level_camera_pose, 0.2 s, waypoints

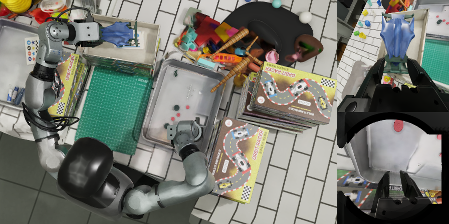R 109 1224 90, 28 96 -2, 4 1 100, 22. L -211 1035 388, 62 75 24, 2 29 -96, 47. Camera 1256, 0 99 14, 100 0 0
R527806273528596498504501600022 L447759347562575524502529404047

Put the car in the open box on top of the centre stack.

L447762349562575523502528404035
